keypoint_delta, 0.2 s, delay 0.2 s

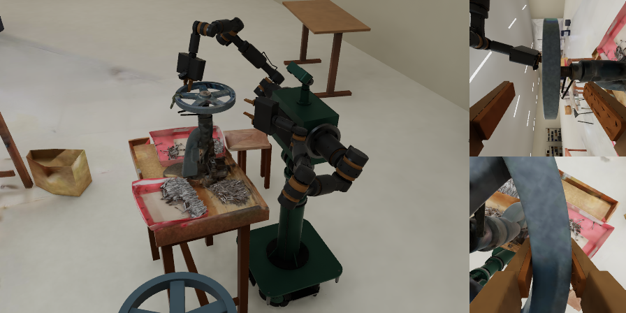R -220 816 1749, -20 96 -19, -72 -2 69, 20. L 51 818 1568, -74 -2 67, -3 100 0, 55. Camera 1243, 0 56 83, 100 0 0

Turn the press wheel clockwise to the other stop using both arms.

R511500509491500503503501501 L488499509499495500499504501
